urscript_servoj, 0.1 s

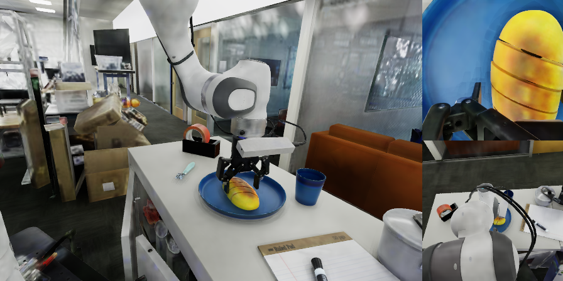R joints -16 17 -8 -129 4 146 -76, 498 -218 17, 0 0 -100, -74 67 -1, 88. Camera -36 -402 349, 83 45 -32, 49 -87 5
servoj([-0.2745, 0.2894, -0.1351, -2.2510, 0.0691, 2.5433, -1.3193])
rq_move(0)

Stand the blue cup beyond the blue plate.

servoj([-0.2730, 0.2037, -0.1483, -2.2308, 0.0488, 2.4327, -1.3073])
rq_move(13)
